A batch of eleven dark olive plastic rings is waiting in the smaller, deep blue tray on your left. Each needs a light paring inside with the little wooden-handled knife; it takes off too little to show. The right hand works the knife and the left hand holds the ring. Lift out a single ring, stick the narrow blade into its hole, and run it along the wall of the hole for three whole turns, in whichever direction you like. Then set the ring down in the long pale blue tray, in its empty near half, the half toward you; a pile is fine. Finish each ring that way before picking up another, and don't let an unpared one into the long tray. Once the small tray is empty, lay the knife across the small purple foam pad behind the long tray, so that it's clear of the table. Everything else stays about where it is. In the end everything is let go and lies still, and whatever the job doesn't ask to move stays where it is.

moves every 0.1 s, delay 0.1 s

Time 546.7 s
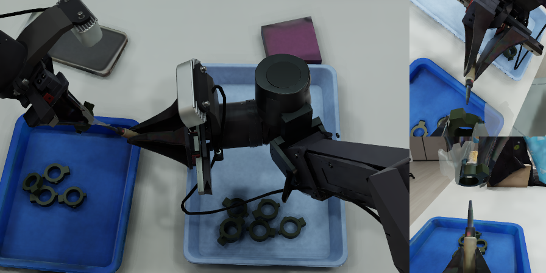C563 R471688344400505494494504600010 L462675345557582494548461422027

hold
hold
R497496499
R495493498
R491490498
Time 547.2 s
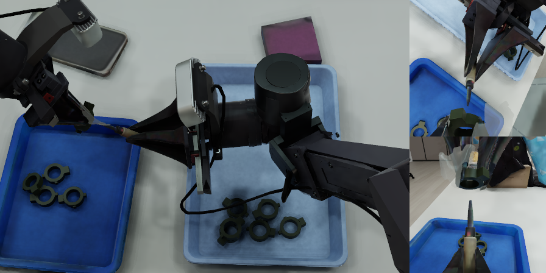C563 R471687344400505494494504600010 L462675345557582494548461422027

R490490499
R489493500
R489496500
R491502500
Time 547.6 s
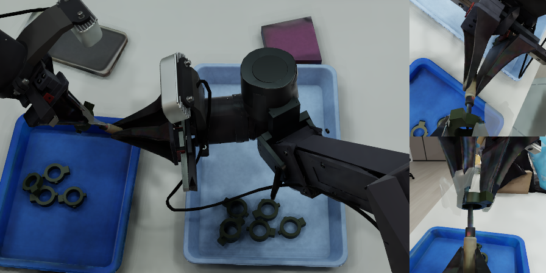C563 R467683344400504494494503600010 L462675345557582494548461422027

R492507500
R497507498
R501506494
R505501493
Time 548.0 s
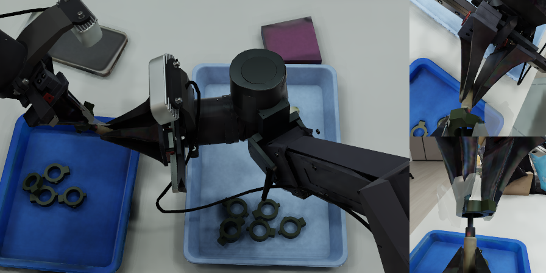C563 R464683343400504494494503600010 L462675345557582494548461422027

R506497493
R507495496
R508494499
R507494502
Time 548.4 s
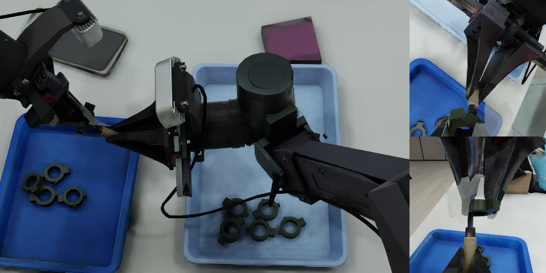C563 R466682342400505495496503600010 L463675345558581494548460422027

R506496504
R504497506
R502498508
R499501508 L498501499
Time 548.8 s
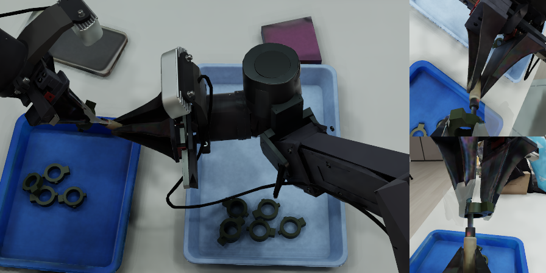C563 R468680343400505494495505600010 L463675345558581495548461421027

R497503509 L498502498
R496506507 L499501498
R495508505
R494509503 L501499498
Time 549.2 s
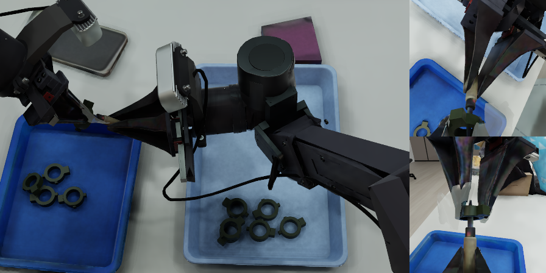C563 R466681345400505492493504600010 L462675345556582495549462421027

R494510500 L502499499
R496510496 L502499500
R497509494 L502498500
R500507492 L502499500
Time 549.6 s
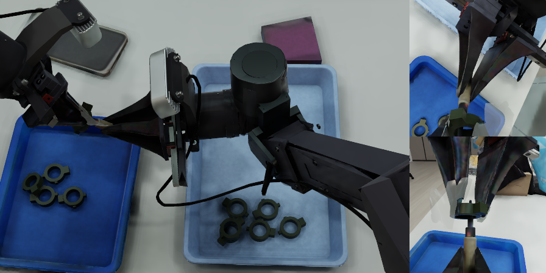C563 R464683344400504494494503600010 L462675345556583494549461422027

R502503491
R505498493 L501498501
R506494493 L501498501
R507493496
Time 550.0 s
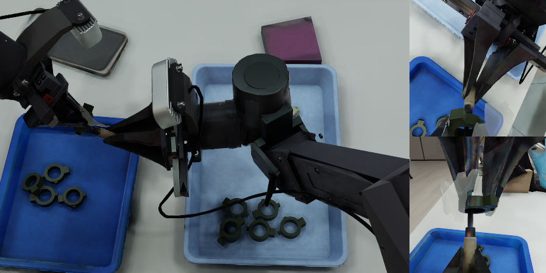C563 R465683342400505495495504600010 L462675345557582494548460422027

R508493499
R507495502
R506496504 L498501501
R504497506 L498501501
